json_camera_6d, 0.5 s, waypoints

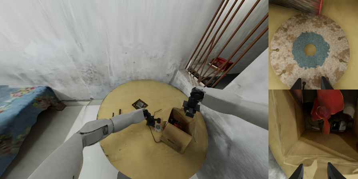R 435 189 610, 14 80 59, -80 -26 54, 29. L 205 373 783, 53 74 41, -34 63 -70, 23. Base. Camera 817, 0 -74 -67
{"right": {"position": [0.435, 0.189, 0.610], "rotation": [-0.580, 0.545, -0.605, -0.803, -0.258, 0.537], "gripper": 0.029}, "left": {"position": [0.205, 0.373, 0.783], "rotation": [0.773, -0.230, -0.591, -0.344, 0.630, -0.696], "gripper": 0.023}, "base": [0.000, 0.000, 0.000]}

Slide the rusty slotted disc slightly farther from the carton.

{"right": {"position": [0.435, 0.190, 0.610], "rotation": [-0.579, 0.546, -0.605, -0.803, -0.256, 0.538], "gripper": 0.030}, "left": {"position": [0.214, 0.377, 0.787], "rotation": [0.767, -0.233, -0.598, -0.350, 0.629, -0.694], "gripper": 0.024}, "base": [0.000, 0.000, 0.001]}
